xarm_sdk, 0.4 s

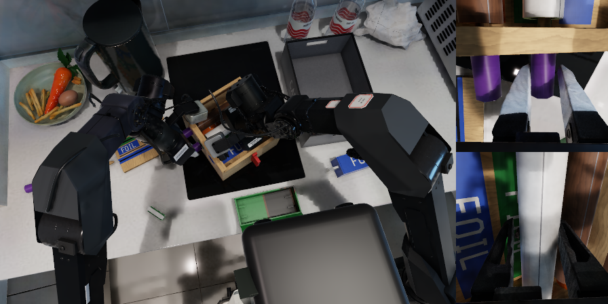R 427 -31 70, 40 34 -85, 81 30 50, 30. L 390 74 71, -11 -41 -91, -90 -34 26, 19. Camera 162 40 743, 29 -7 -96, -24 -97 0
right.set_servo_cartesian([427.2, -31.1, 70.4, 149.5, -9.1, 115.7])
right.set_gripper_position(252)
left.set_servo_cartesian([390.0, 73.6, 70.9, 163.9, -19.2, -63.7])
left.set_gripper_position(163)

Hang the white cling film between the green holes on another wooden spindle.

right.set_gripper_position(0)
left.set_servo_cartesian([390.8, 71.1, 70.5, 163.9, -19.0, -63.7])
left.set_gripper_position(0)
